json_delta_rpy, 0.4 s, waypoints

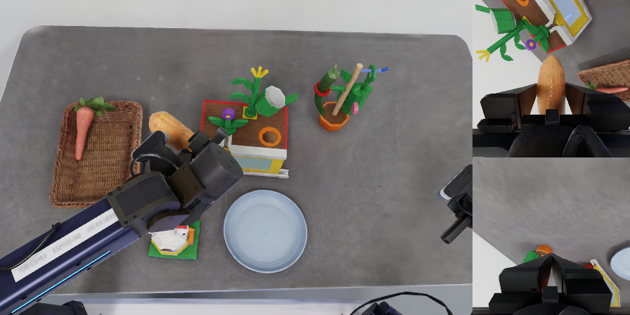R 234 -412 243, 51 5 -86, -64 69 -34, 0. L 302 65 278, 77 2 -63, -48 66 -57, 39. Camera 11 10 865, 43 -3 -90, 0 -100 4

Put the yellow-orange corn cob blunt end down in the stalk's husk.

{"right": {"position": {"x": -9.2, "y": -7.1, "z": -4.7}, "rotation": {"roll": -2.1, "pitch": 2.5, "yaw": -1.5}}, "left": {"position": {"x": 28.8, "y": -92.8, "z": 42.4}, "rotation": {"roll": -41.5, "pitch": -5.7, "yaw": 18.5}, "grip": 0.00}}
